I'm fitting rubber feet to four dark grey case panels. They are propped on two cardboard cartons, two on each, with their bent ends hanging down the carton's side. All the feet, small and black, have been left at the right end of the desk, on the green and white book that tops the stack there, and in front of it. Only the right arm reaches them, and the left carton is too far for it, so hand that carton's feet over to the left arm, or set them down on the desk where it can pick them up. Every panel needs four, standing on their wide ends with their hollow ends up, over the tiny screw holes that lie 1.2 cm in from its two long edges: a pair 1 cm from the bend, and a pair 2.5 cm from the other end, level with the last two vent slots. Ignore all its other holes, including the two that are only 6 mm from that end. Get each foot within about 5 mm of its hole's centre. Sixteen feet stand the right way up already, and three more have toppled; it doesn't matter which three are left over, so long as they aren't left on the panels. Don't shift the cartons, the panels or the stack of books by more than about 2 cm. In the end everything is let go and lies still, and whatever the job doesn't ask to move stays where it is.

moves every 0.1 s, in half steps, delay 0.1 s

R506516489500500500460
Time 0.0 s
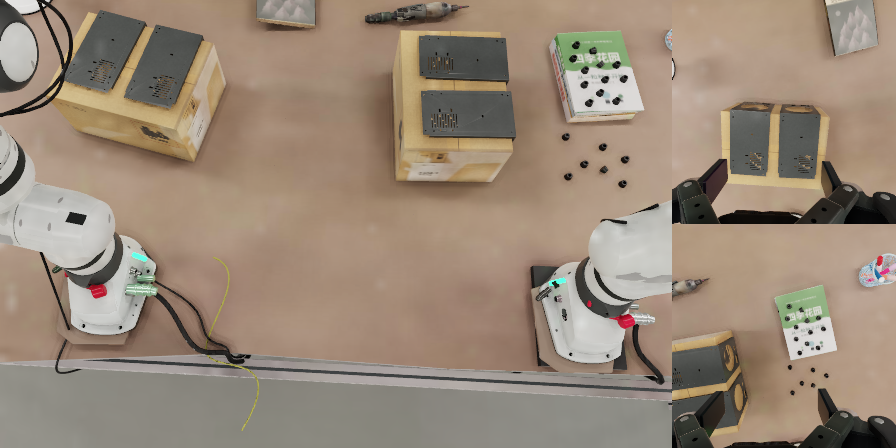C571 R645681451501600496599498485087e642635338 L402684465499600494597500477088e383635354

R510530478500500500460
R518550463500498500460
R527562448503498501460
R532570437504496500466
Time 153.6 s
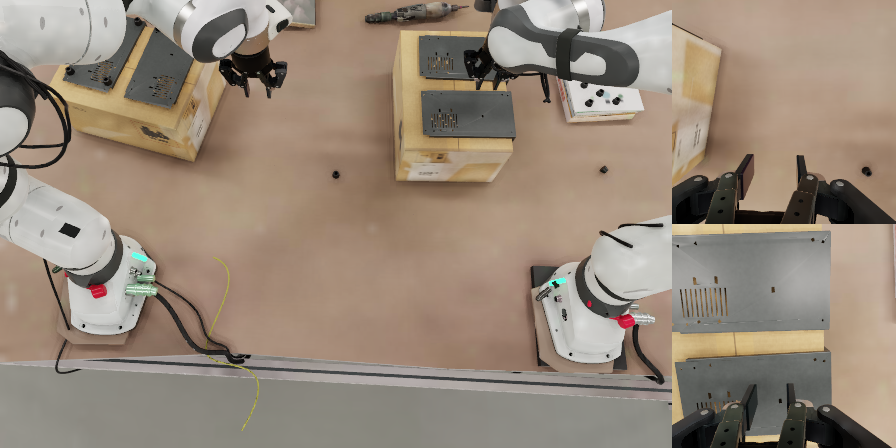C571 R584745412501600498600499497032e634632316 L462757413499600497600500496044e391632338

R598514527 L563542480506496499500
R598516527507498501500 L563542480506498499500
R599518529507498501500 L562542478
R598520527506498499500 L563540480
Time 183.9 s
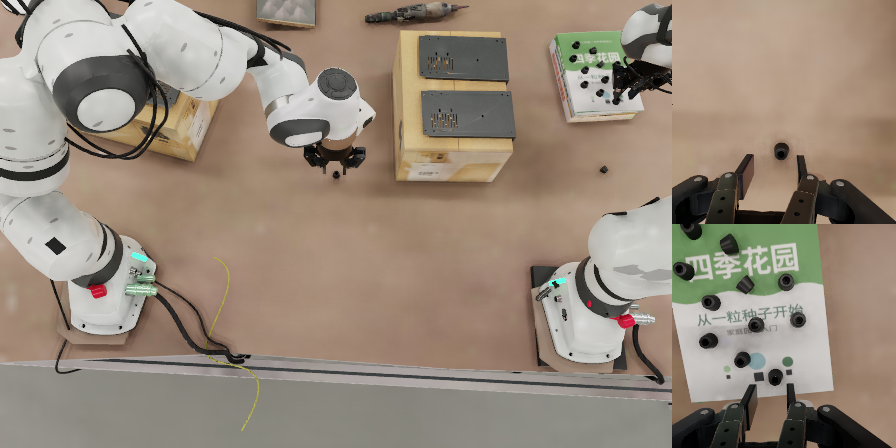C571 R677780430500600500600500497032e649638344 L503794385500600499600500497044e420650358

R500502504
hold
R495496498
R495496498
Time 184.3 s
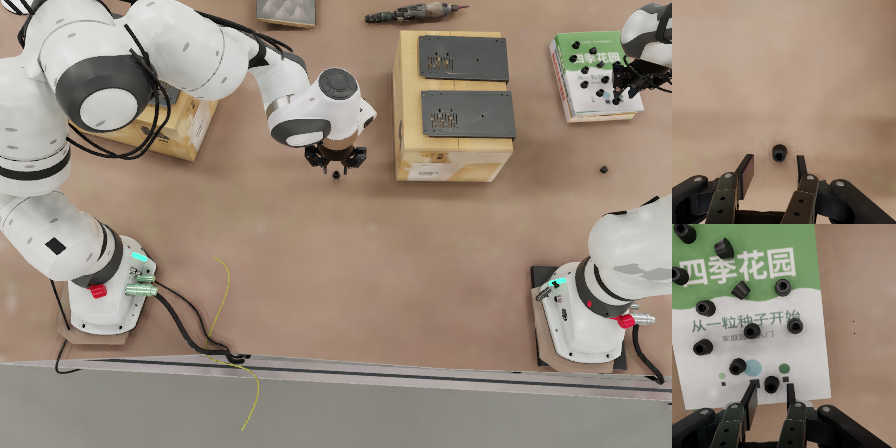C571 R677781431500600500600500498032e649639346 L503795386500600499600500497044e420650359

R496496495
R496496495
R498496496
R498496496
R498496496
R498496496
R498496496
R497496495
R497498495
R499500494
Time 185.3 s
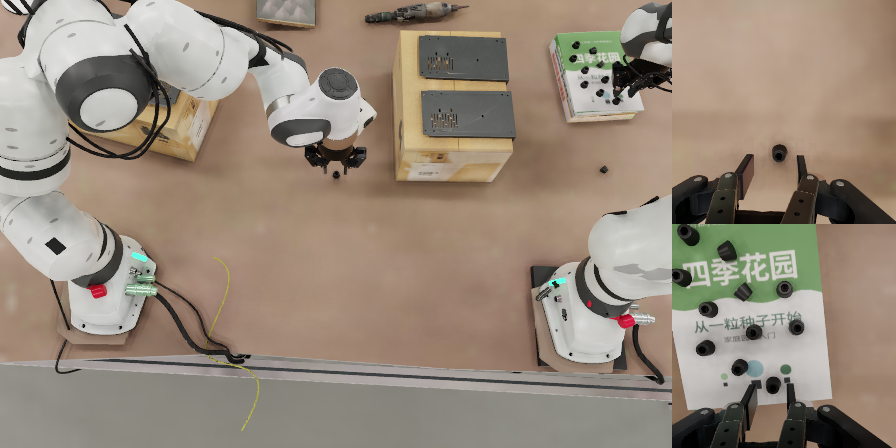C571 R677780431500600500600500498032e649639346 L503795386500600499600500497044e420650359

R499500494
R498500496
hold
hold
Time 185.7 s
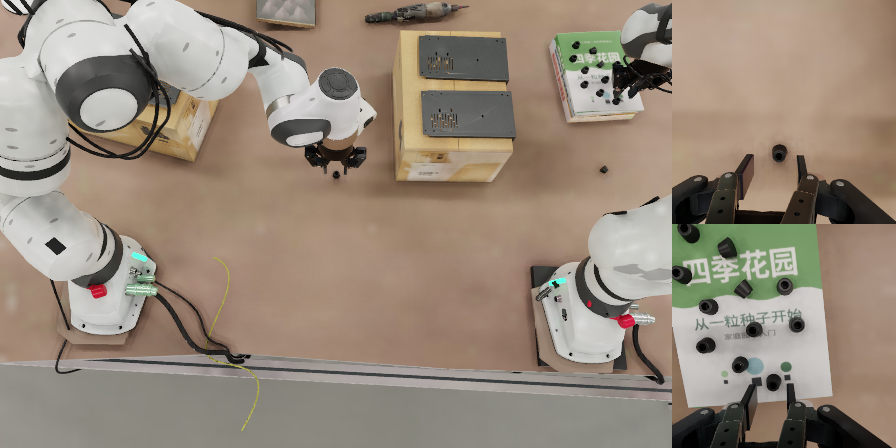C571 R677780431500600500600500498032e649639345 L503795386500600499600500497044e420650359

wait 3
R500512500 L499508498
R500520500 L500516500
R501524502 L502522499
R502528504 L502528499
R503530507 L504532498
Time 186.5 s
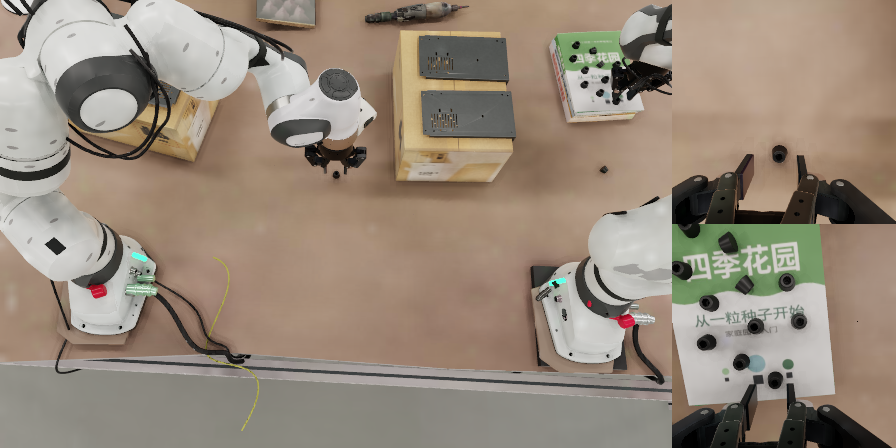C571 R676781430500600500600500498032e649639345 L503795386500600500600500497044e420650359

R504532509 L504536498
R506532508 L504534498
R507532510 L504534500
R507528510 L506530499
